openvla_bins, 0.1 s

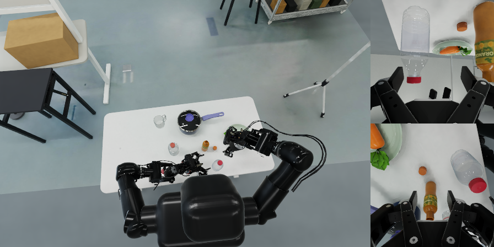R 248 149 1109, -26 29 92, -35 86 -37, 55. L 134 239 1130, 79 -9 60, -38 -84 38, 87. Camera 1272, -1 -40 -92

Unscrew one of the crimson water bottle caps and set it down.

128 129 126 128 128 128 163 129 130 128 130 129 129 255
